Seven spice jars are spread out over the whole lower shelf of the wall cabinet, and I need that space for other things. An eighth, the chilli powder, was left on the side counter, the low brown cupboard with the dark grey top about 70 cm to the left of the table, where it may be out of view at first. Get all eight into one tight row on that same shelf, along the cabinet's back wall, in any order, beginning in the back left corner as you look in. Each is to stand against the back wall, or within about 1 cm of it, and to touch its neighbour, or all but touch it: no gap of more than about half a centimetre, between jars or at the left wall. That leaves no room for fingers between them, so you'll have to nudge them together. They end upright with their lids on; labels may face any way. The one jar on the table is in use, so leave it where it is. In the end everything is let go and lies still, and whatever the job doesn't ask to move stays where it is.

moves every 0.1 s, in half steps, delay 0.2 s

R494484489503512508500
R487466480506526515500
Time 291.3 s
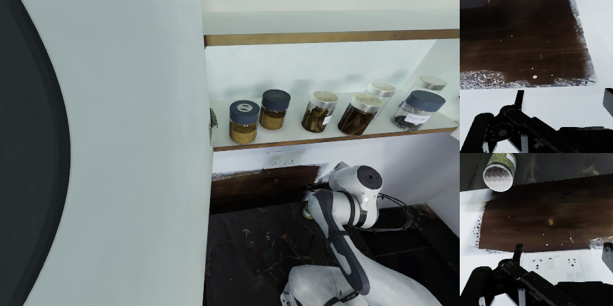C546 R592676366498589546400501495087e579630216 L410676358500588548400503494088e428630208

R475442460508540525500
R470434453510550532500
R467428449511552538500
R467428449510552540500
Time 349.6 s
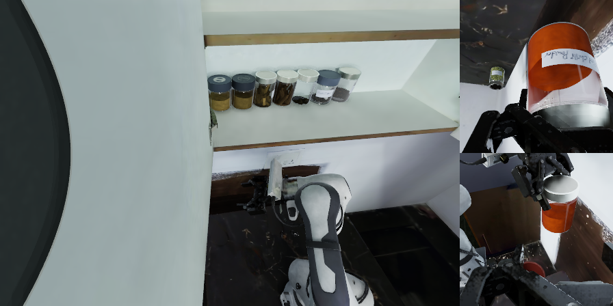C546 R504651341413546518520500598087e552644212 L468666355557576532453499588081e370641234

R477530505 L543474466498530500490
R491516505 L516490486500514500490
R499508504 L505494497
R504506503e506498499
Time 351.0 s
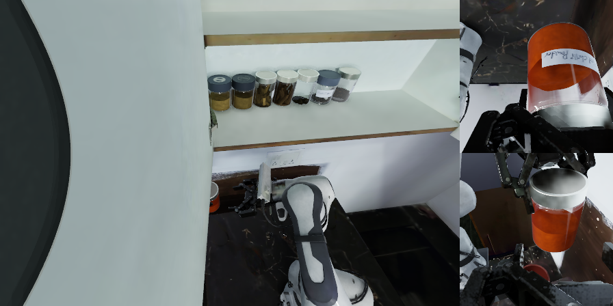C546 R498657341412545514516500599087e554642213 L481659345564576513481499598080e364641248

R481520507502500500500
R462536513502500502500
R443548516501500504500
R443546518
R447536515501502504500
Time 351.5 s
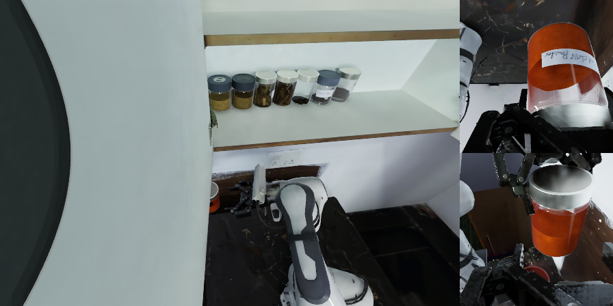C546 R492661342411544514515500599087e553641214 L481659345564576513481499598080e364641248

R454526514
R462518511e503484510
R464514509e502482512
R481508507
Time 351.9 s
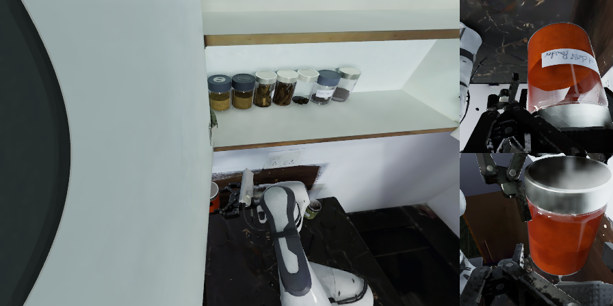C546 R482667345410542514516500599087e552639216 L481659345564576513481499598080e364641248

R495506505
R503504505
R504504503
R504504503
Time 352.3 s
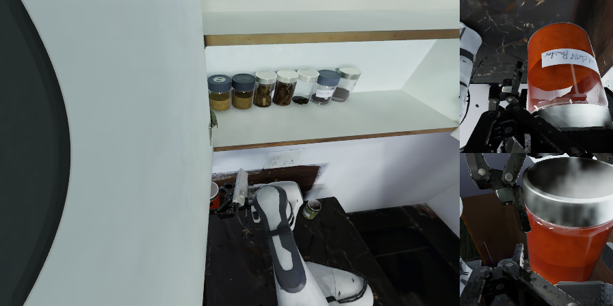C546 R478668345410542514516500599087e553637217 L481659345564576513481499598080e364641248

R504504503
R504504503
R504504503
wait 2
R500500500500500500467
R500500500500500500467
R500500500500500500470
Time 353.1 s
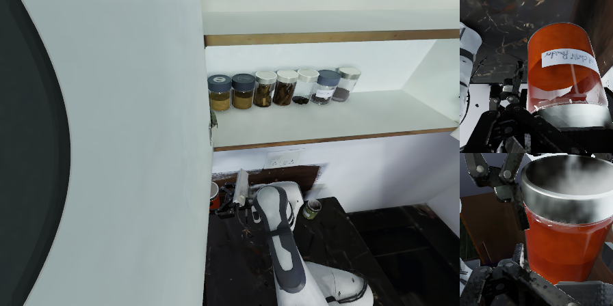C546 R479669345410542515516500599087e553637217 L481659345564576513481499598080e364641248

R500500502500500500476
R500500502500500500476
R500500502500500500476
L500500500498500500514
R502500500 L500500500498500500508
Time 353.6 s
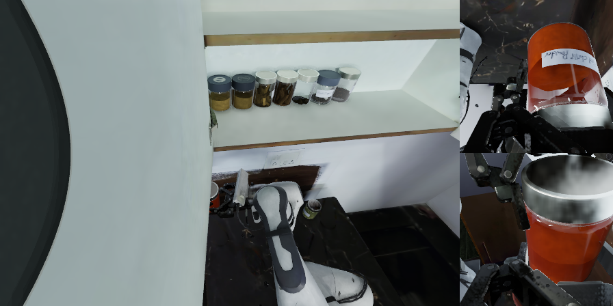C546 R479669345410542515516500599078e553637217 L481659345564576513481499598080e364641248

L500500500500500500508
L498502500
R526498504 L478498497
R553498510 L461494492
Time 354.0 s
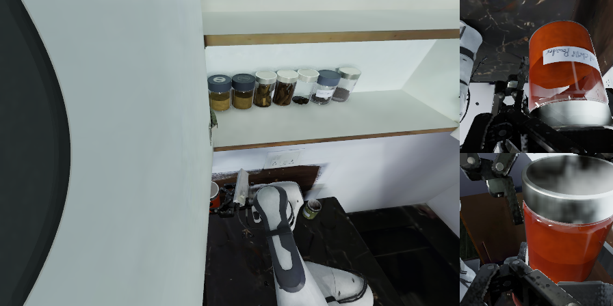C546 R479669346410542515516500599078e552637217 L481659345564576513481500598088e364640249

R586478508500504500490 L443490488
R596458504500508500490 L441490487
R602424491500516500490e524534463 L451492491
R604406483498520500490e522546459 L459492492
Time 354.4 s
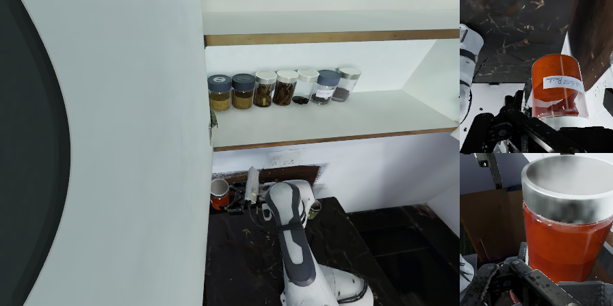C546 R488668348411542516518500598078e552637218 L475657344564576513481499598088e363644245

R606394479498522500490 L477498495
R606396479498522500490 L490504499
R609398485498524500490 L498506500
R607398487498522498490 L500506502
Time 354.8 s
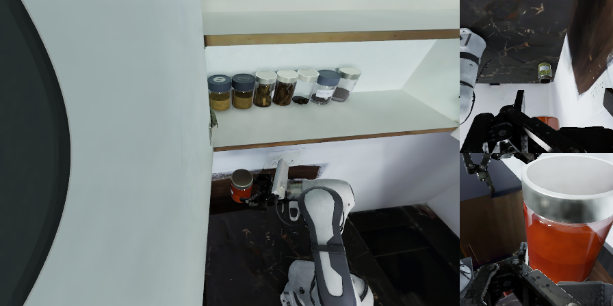C546 R513647346414541531533499594078e555646210 L467655343564576513481500598088e362648241

R609400487498522498490 L498504502
R611402490498522500490 L498504502
R618408493498520502490e516460516 L498504502
R620412495498518500490e523450522 L498504502
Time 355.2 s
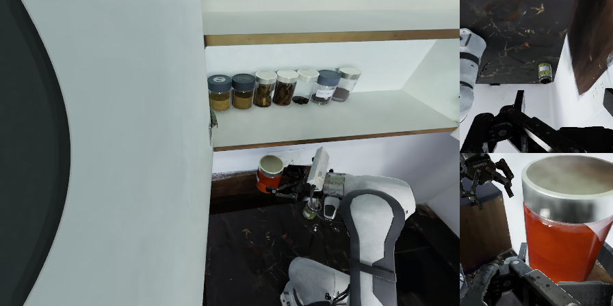C546 R535626344421542545550499587078e552647211 L467655343564576513481500598088e362648241

R623416500498518500490 L498504502
R625420502498518500490
R628428506498516500490
R632432509498514500490
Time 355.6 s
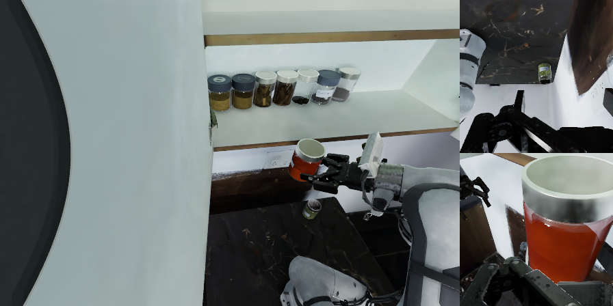C546 R560608343429541557562499579078e556638216 L467655343564576513481499598088e362648241

R635436513498512500490
R635440513498512500490
R633442513498512500490
R635442515498512500490
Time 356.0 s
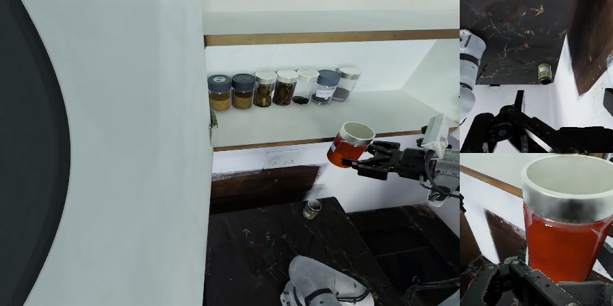C546 R588595346436541564570499571078e563625225 L467655343564576513481499598088e362648241

R634444523498510500490
R633446529498510500490
R619458560498510500490
R605468584498508500490
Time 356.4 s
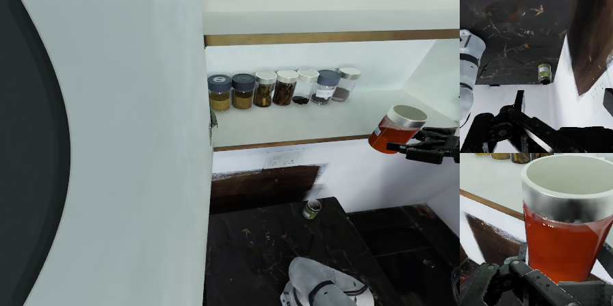C546 R612584349441541570576500565078e573615235 L467655343564576513481499598088e362648241

R571486613500504500490
R550500628500504500490e550478588
R524510631
R518512628
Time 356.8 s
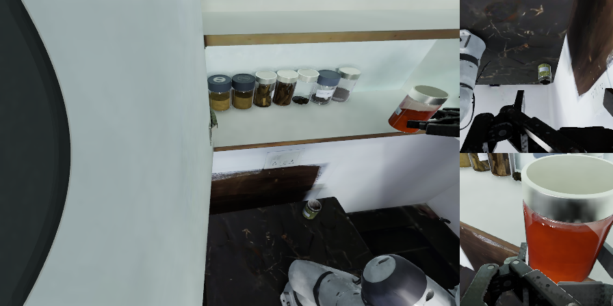C546 R633579365446542573580500560078e587607254 L467655343564576513481499598088e362648241

R515516632
R515516634
R512514625
R514512615500502500490
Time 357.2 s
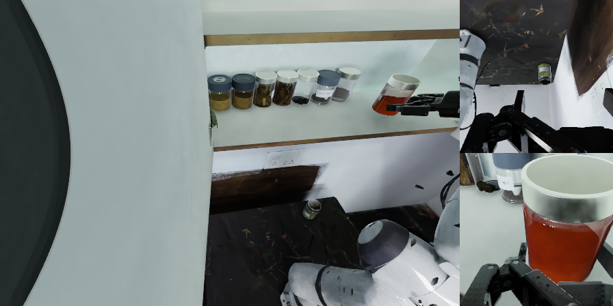C546 R637583396446542573581500559078e593605274 L467655343564576513481499598088e362648241

R512508587
R507504564
R503498525
R501496504
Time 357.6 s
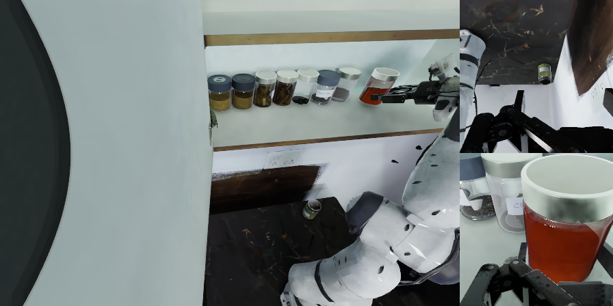C546 R639586417447542573581500559078e597606292 L467655343564576513481499598088e362648241

hold
hold
hold
hold
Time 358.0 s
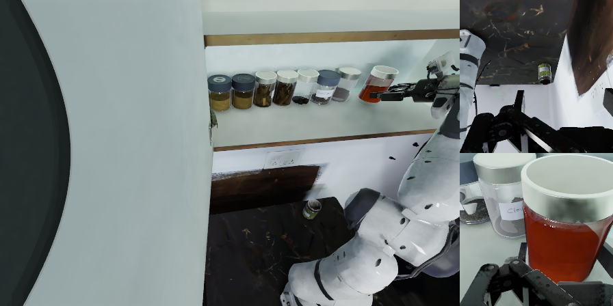C546 R640585419447542574581500559078e597607295 L467655343564576513481499598088e362648241

R488510525
R479518546
R474520555
R478516543
R481506519
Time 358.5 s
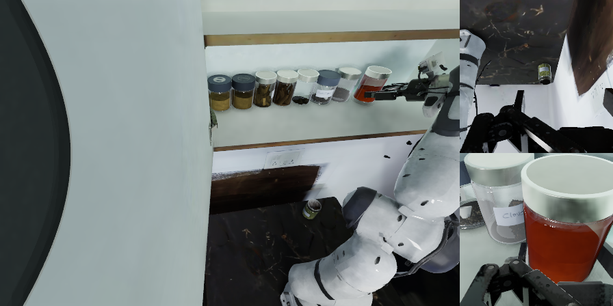C546 R637588425447542573581500559078e597607296 L467655343564576513481499598088e362648241

R482504510
R481504503
R482502499
R490502499
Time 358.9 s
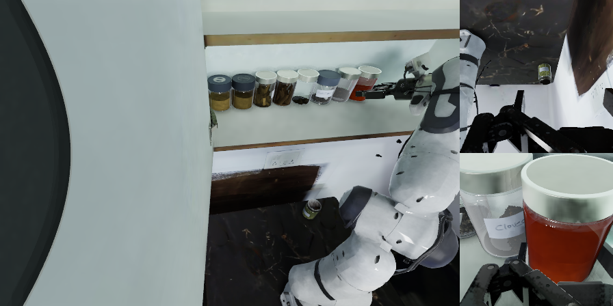C546 R633589429447542573581500559078e596607298 L467655343564576513481499598088e362648241

R496502499
hold
hold
hold
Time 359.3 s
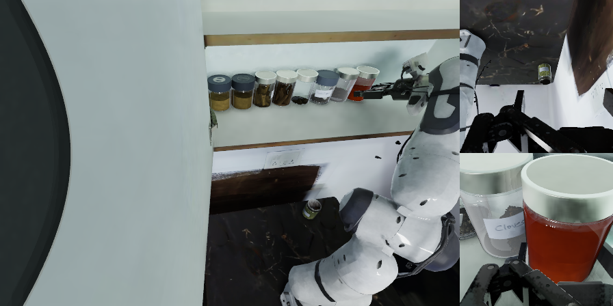C546 R631589429447542574581500558078e595607296 L467655343564576513481499598088e362648241

hold
R498502500500500500514
R498502500500500500509
R498502500500500500509
hold
R517494482
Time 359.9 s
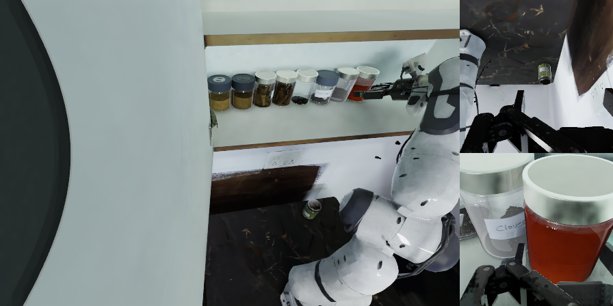C546 R631589429447542573581500558085e595607295 L467655343564576513481499598088e362648241

R527490466
R537480441
R536476432502502500500
R532468422504506501500
